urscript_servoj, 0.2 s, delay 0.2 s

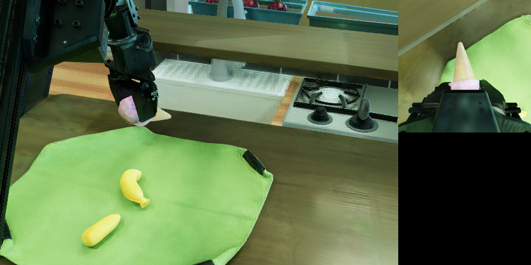R joints 16 47 -39 -10 81 46, 457 102 60, 7 -14 -99, -49 -87 9, 36. Camera -151 -199 404, 82 29 -49, 34 -94 0
servoj([0.2769, 0.8174, -0.6822, -0.1734, 1.4092, 0.7996])
rq_move(91)

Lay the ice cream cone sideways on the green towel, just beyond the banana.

servoj([0.2791, 0.8031, -0.6555, -0.2507, 1.4844, 1.0825])
rq_move(255)
